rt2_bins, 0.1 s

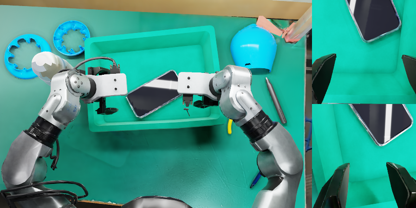R 336 -62 102, 1 38 -92, 100 -5 -1, 42. L 330 152 111, 12 -40 -91, -99 -12 -8, 81. Camera 156 2 865, 20 5 -98, 5 -100 -4

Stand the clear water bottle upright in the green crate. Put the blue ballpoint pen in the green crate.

0 126 125 129 128 128 132 124 127 129 129 125 125 134 0
